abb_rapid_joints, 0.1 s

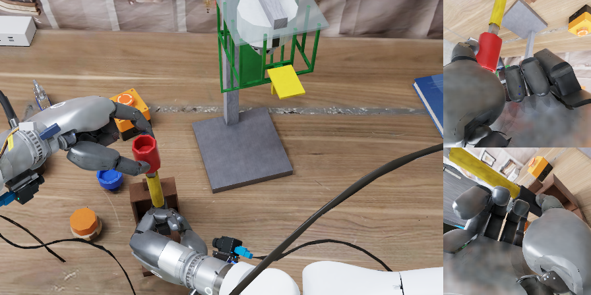R joints -3 -41 -102 -123 -134 7 28, 428 138 128, 97 17 -19, 16 -98 -7, 17, tips -44 -147 236, -46 -177 238, -11 -127 172, 11 -127 167, 23 -134 139. L joints 84 64 -22 -139 -5 14 -22, 429 145 295, 2 -52 -85, 100 2 1, 31, tips -73 144 220, -73 188 221, -32 148 127, -13 150 125, 2 166 111. Camera -5 -6 892, 60 6 -80, 7 -100 -2
T_ROB_R: MoveAbsJ [-3.5,-40.9,-101.7,-122.9,-134.0,7.0,28.3], vmax, fine, tool0;
T_ROB_R: g_MoveTo 17.4;
T_ROB_R: Set_thumb [-44.1,-146.5,236.2];
T_ROB_R: Set_index [-46.0,-176.9,237.7];
T_ROB_R: Set_middle [-10.8,-127.4,172.3];
T_ROB_R: Set_ring [10.7,-126.6,166.5];
T_ROB_R: Set_little [22.8,-134.1,139.5];
T_ROB_L: MoveAbsJ [83.9,63.8,-22.2,-139.3,-5.4,13.7,-21.7], vmax, fine, tool0;
T_ROB_L: g_MoveTo 30.7;
T_ROB_L: Set_thumb [-72.6,144.4,220.0];
T_ROB_L: Set_index [-73.2,188.2,221.5];
T_ROB_L: Set_middle [-32.2,148.4,127.5];
T_ROB_L: Set_ring [-12.8,150.4,125.0];
T_ROB_L: Set_little [1.9,165.9,111.4];

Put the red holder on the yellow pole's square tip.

T_ROB_R: g_MoveTo 0.0;
T_ROB_R: Set_index [-45.9,-176.5,237.6];
T_ROB_R: Set_middle [-10.8,-127.4,172.5];
T_ROB_R: Set_ring [10.7,-126.6,166.7];
T_ROB_L: MoveAbsJ [84.1,63.8,-21.3,-138.7,-5.0,13.1,-21.1], vmax, fine, tool0;
T_ROB_L: g_MoveTo 11.8;
T_ROB_L: Set_index [-72.9,187.5,221.4];
T_ROB_L: Set_middle [-32.2,148.4,127.6];
T_ROB_L: Set_ring [-12.8,150.4,125.1];
